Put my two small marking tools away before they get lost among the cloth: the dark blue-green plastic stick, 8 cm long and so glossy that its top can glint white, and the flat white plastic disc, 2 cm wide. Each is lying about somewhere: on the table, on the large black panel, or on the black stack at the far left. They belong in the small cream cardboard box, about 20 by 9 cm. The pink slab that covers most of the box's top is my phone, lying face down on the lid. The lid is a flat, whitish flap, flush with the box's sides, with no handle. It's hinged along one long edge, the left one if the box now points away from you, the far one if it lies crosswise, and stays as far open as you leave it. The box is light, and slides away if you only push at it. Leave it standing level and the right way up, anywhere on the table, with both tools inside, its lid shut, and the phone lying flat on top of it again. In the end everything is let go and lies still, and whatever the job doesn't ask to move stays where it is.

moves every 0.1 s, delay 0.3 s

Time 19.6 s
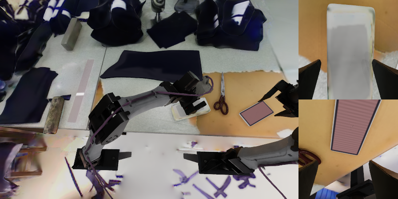C568 R636651301506599511562505422086 L550662308570571504524482405087

L499509492501500502500
L499510492503500502500
L498511492504500503500
L496512492505499504500
L495512492506499504500
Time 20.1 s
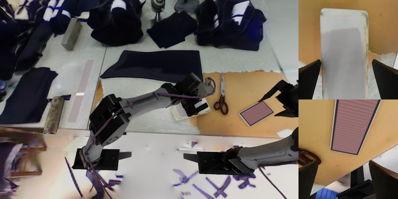C568 R636651301506599511562505422086 L552662306572570504522483404087

L494511492508499505500
L494511493508499505500
L494510495509499505500
L493509497508499505500
L492507499507500504500
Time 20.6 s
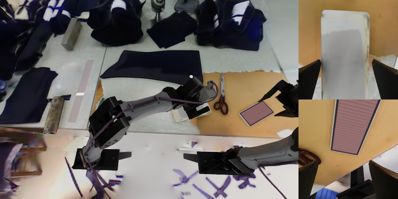C568 R636651301506599511562505422086 L553662304571570509522489403087

L493505500506500504500
L493504500506500504500
L493506500505499503500
L493507500504499503500
L492508501503499503500
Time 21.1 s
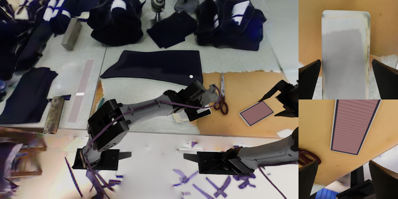C568 R636651301506599511562505422086 L553662303570571513522496403087

L492509501502499503500
L492509500502499503500
L494507500502499503500
L497504500
hold
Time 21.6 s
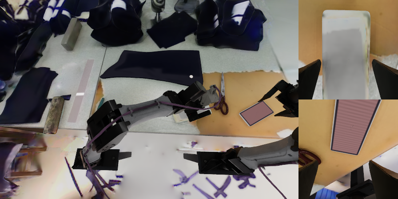C568 R636651301506599511562505422086 L552662303569571514523497403087

hold
hold
hold
hold
L500500500500500500492
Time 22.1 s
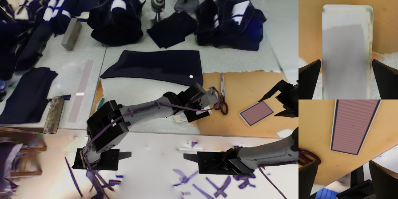C568 R636651301506599511562505422086 L551663303567572516523499403087

L500500500500500500492
L500498501495500499495
L499497502490501498495
L500493502482501495495
L502490503475501493505
L504489505470500491500
L508490505469500490500
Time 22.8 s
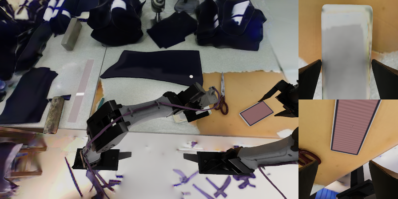C568 R636651301506599511562505422086 L550663303567573511522495403085

L508497502467501491500
L507503499466503492500
L506503499465503492500
L505501499465503491500
L505499500464503491500
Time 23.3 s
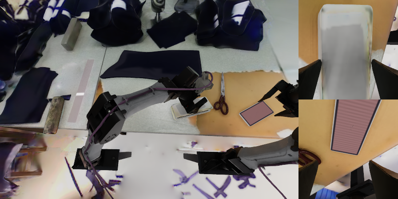C568 R636651301506599511562505422086 L550657307574567491523462410085

L504498501464503491500
L503499501464503491500
L501499501464503491500
L500500502463503492500
L499499503463504492500
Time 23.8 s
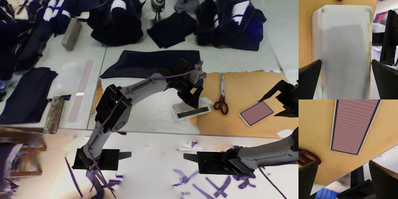C568 R636651301506599511562505422086 L551656310580552469518431430085

L498500504463504492500
L496500504463504492500
L494501504463504493500
L490506501461505497500
L486515496460506504500
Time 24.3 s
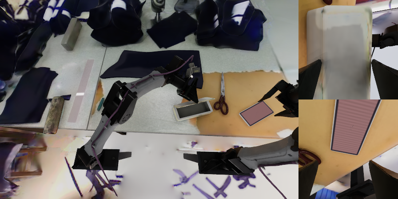C568 R636651301506599511562505422086 L552654314585528456507410457085

L484523493461507510500
L485525493467506513500
L487524494474506513500
L489522497482505510500
L491521499489504507500
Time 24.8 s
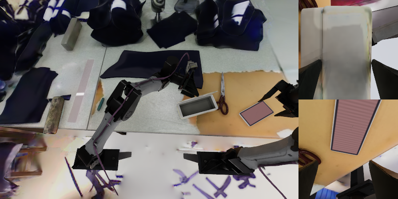C568 R636651301506599511562505422086 L553650315587505450494402480085

L492521500491503505500
L493520501493503504500
L494517501494502503500
L496512501497502502500
L499504500
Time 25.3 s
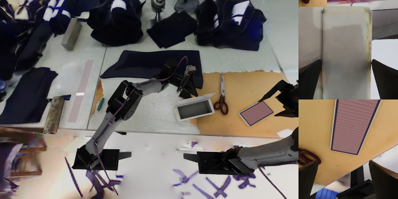C568 R636651301506599511562505422086 L551653314585504448500400492085

hold
hold
hold
hold
R493501505501496500500 L501500500501499500514
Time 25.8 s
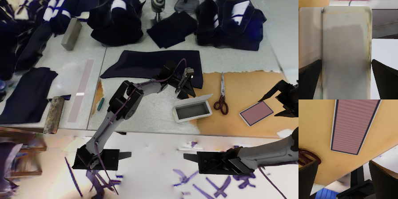C568 R636651301506599511562505422086 L550656314584504446502400496085

R485501511501493500500
R470501524503485499500 L496498503
R459499534506479498500 L491495507
R446498543508473498500 L480486510503499501500
R439497548509469498500 L470477513506499502500
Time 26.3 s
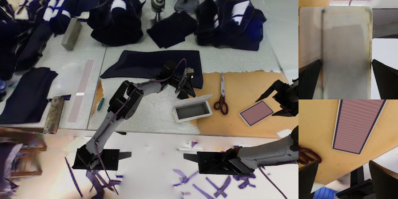C568 R631653304504599511567505426086 L550656314584504446502400496088

R436497550510468497488 L453469511519499502500
R435498550510469497488 L444458509535500499500
R435499548510471497480 L435457508552504497500
R436501549509472497486 L424464507558506502500
R437502553509474496482 L417479510558507507495
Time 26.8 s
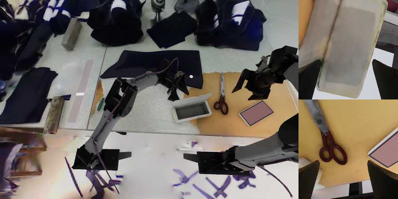C568 R605653324501597523592508461075 L535655315582516445529406517088

R438503557510476496489 L413494508550506516495
R440501556510478495491 L410508502539503524486
R443500555510480495500 L409516498532501529489
R452500550509484495500 L407517497527497532484
R460500545508488494500 L407514500526495533490
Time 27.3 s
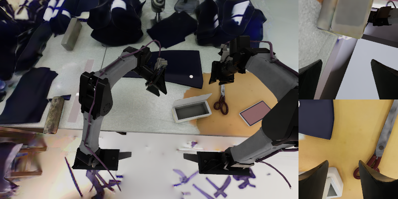C568 R575655343493594533600508499050 L504646318576552461541415466078

R473505536506492495500 L406512500524492533484
R482510529505495495500 L405512500523490533489
R493515520504498496500 L403512498522487533488
R500516515503499496500 L402511497520484533494
R503512511502500497500 L404509496518482531500
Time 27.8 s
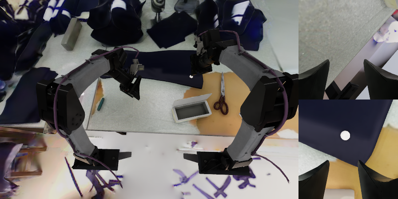C568 R557656356489591539598504518048 L468653317552584486570449450052

R504511506500500497500 L406507496517480529500
R504512504499500497500 L417505494513480524500
R504511504499500497500 L427502492510481519500
R504511504499500497500 L445505492506486513500
R504510504500500497500 L459509492505489510500
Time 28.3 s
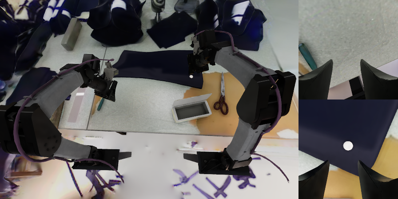C568 R556658359489590542598503518048 L433658318521596517592486462047

R503508504 L477512493503494507500
R502503502 L488513492502496505500
R502501500 L493507493501498504500
R501501500 L494503492501498504500
L494501493501498504500
